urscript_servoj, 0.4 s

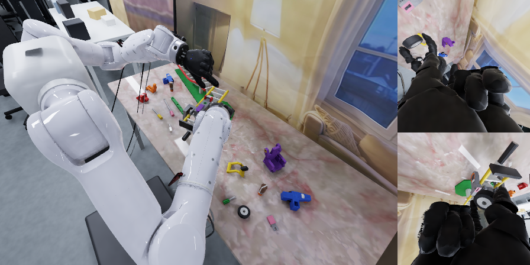R joints -82 -31 67 -122 -29 3 27, 405 -128 230, -18 64 -75, -98 -13 13, 44, tips -23 -123 182, -20 -181 187, -18 -134 104, -4 -136 98, 14 -135 95. L joints 38 -58 -36 -114 63 -21 -26, 435 -85 357, 4 -38 -92, 54 -77 34, 35, tips 5 131 196, 7 177 185, 1 131 108, 14 131 99, 30 132 94. Camera 39 -550 773, 39 54 -75, 81 -59 0
servoj([-1.4392, -0.5357, 1.1731, -2.1296, -0.5054, 0.0591, 0.4644]) # right
rq_move(138) # right
set_thumb([-0.023, -0.123, 0.182]) # right
set_index([-0.020, -0.181, 0.187]) # right
set_middle([-0.018, -0.134, 0.104]) # right
set_ring([-0.004, -0.136, 0.098]) # right
set_little([0.014, -0.135, 0.095]) # right
servoj([0.6679, -1.0042, -0.6226, -1.9951, 1.0967, -0.3725, -0.4517]) # left
rq_move(159) # left
set_thumb([0.005, 0.131, 0.196]) # left
set_index([0.007, 0.177, 0.185]) # left
set_middle([0.001, 0.131, 0.108]) # left
set_ring([0.014, 0.131, 0.099]) # left
set_little([0.030, 0.132, 0.094]) # left

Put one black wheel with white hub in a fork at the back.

servoj([-1.6463, -0.4819, 1.3291, -2.1350, -0.3384, -0.0613, 0.2520]) # right
rq_move(172) # right
servoj([0.7522, -0.9114, -0.6329, -2.0020, 1.1140, -0.4950, -0.1498]) # left
rq_move(161) # left
